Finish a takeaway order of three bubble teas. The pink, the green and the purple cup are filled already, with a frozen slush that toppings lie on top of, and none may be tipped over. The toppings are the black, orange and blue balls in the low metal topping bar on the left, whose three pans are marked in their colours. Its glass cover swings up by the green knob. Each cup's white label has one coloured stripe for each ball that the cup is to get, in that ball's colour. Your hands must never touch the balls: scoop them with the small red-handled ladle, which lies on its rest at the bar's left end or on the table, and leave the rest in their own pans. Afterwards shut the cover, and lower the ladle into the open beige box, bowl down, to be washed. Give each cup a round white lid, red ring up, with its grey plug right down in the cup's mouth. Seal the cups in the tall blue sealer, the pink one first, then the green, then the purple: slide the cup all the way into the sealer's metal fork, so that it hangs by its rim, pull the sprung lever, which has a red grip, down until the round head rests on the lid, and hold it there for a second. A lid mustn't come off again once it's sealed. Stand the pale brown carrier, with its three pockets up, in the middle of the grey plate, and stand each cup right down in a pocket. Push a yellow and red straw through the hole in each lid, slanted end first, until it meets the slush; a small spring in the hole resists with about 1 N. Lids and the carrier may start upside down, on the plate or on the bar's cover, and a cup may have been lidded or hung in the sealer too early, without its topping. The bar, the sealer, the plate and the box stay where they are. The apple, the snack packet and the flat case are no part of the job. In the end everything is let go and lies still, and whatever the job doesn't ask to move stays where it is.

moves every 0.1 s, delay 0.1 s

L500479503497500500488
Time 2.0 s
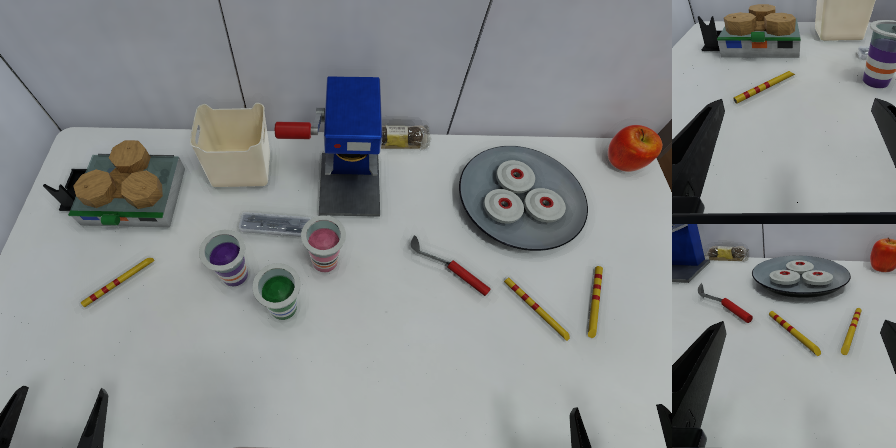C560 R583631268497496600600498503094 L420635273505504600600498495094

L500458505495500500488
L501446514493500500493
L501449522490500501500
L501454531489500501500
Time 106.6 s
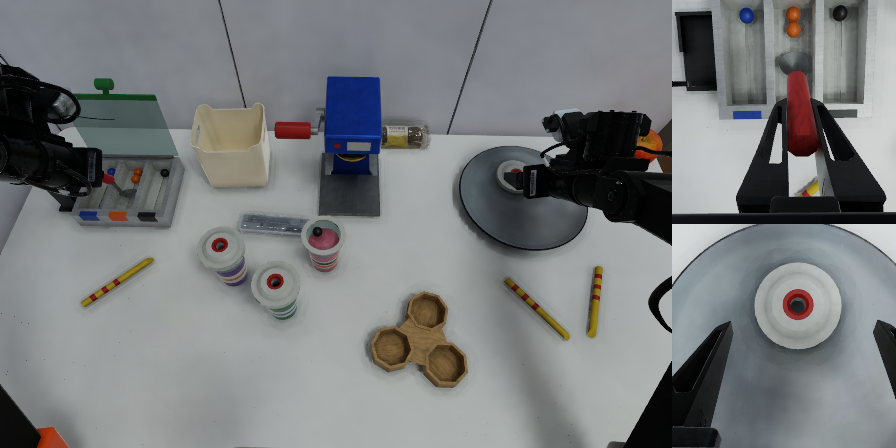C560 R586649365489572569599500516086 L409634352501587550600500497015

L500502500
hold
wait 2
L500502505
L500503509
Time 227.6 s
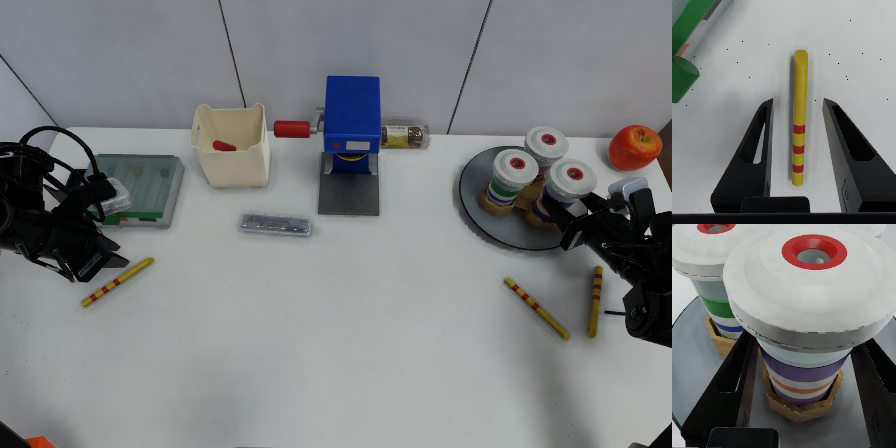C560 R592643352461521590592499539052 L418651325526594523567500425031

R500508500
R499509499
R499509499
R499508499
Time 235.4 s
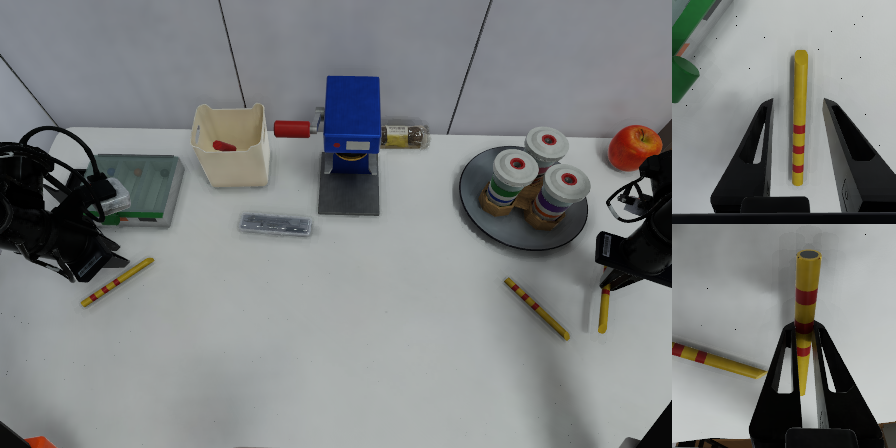C560 R608656315496600492593500462010 L418651325526594523567500425031

hold
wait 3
R497489509507500497490
R495479517514500494490
R492470522519499493490
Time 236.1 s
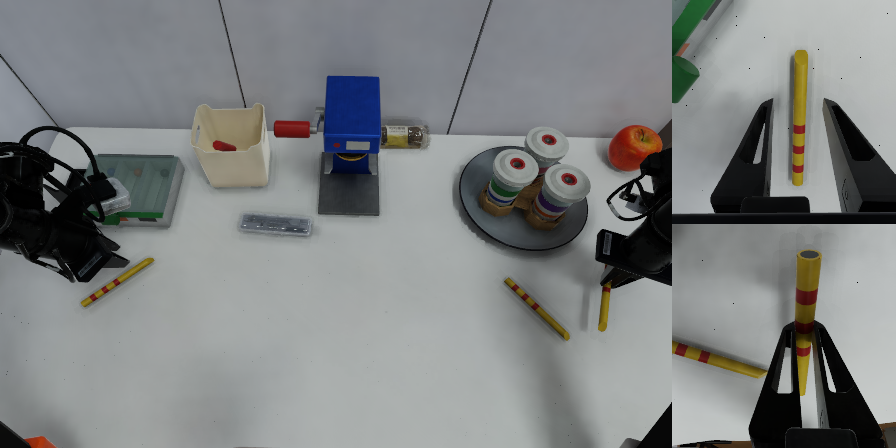C560 R607653318500600500593500462010 L418651325526594523567500425031

R492467522519499493490
R492468522519500493490
R491469522519500493490
R491469522519499493490
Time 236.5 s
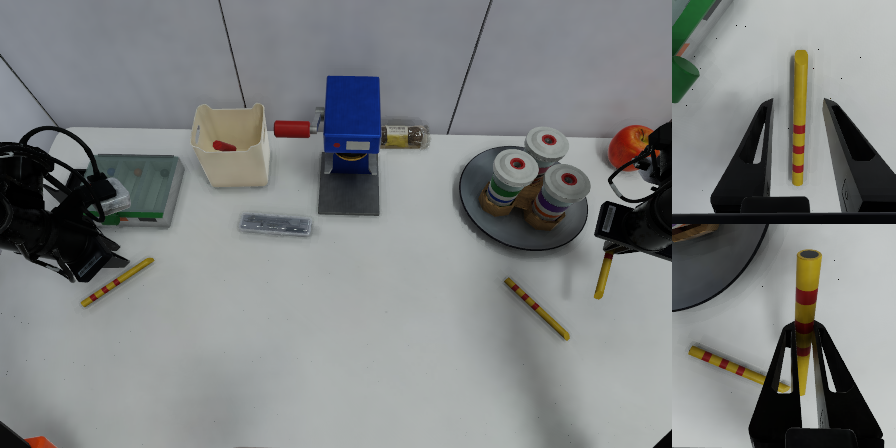C560 R604640327511596525592500462010 L418651325526594523567500425031

R491469522519499492490
R491469522519499492490
R490469521519499493490
R490469521520499494490
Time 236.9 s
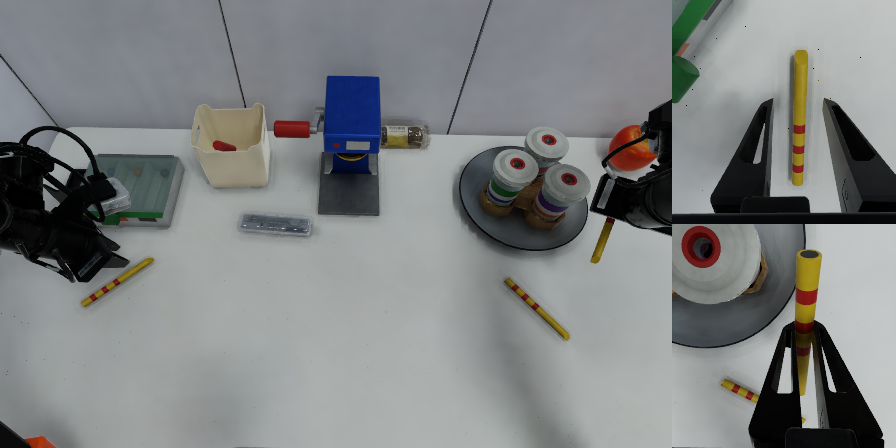C560 R602628336521584549592499462010 L418651325526594523567500425031

R490469521519499493490
R491469521519500493490
R490469521519500493490
R490474522519499493490
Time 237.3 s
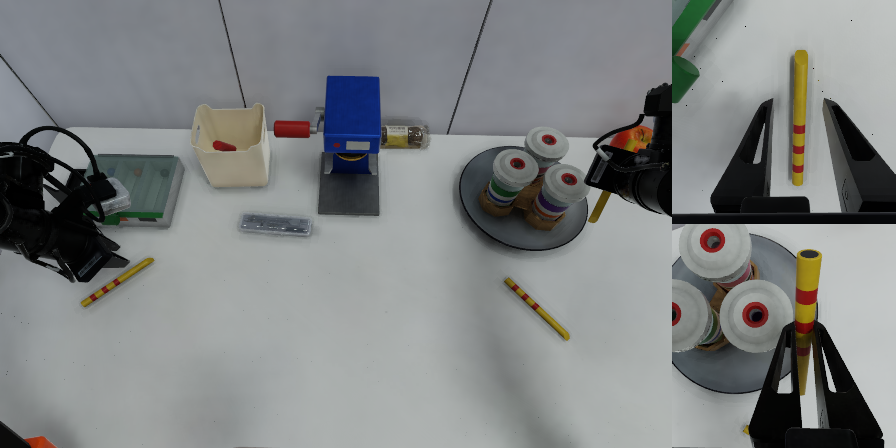C560 R599616345530566569592499461010 L418651325526594523567500425031

R489477524519499493490
R489486526518499493490
R487491528518499493490
R486497530518499493490
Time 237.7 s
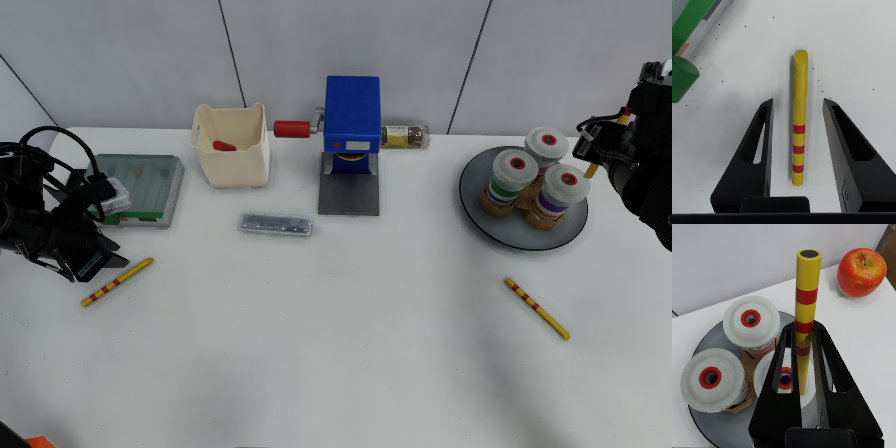C560 R596607354535543583592500461010 L418651325526594523567500425031

R486504530516499494490
R491507519509500497490
R493506516507500497490
R493501517509500496490
